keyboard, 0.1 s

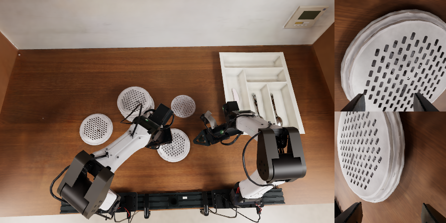R 152 882 206, -73 67 -15, 59 72 36, 48. L 3 857 202, 27 96 4, 94 -28 19, 39. Camera 931, 2 93 36, 100 -2 0

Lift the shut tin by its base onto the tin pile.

R> a2 f1 e1 x1 L> a9 r2 s1 i3 e1 l6 z3
